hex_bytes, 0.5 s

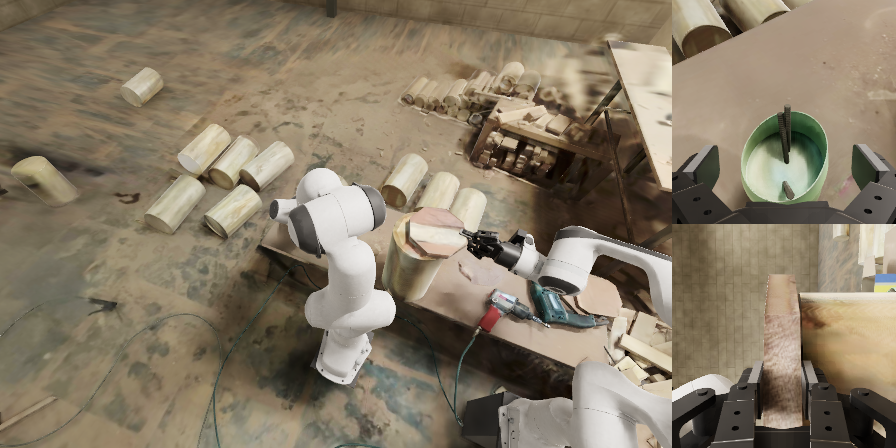R 402 808 517, -86 -1 51, -1 100 0, 23. L -22 1044 749, 62 70 35, 49 -1 -87, 85. Camera 1181, -1 82 58, 100 1 0

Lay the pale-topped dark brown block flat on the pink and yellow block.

8008048047F88047EE801800800800800800800014
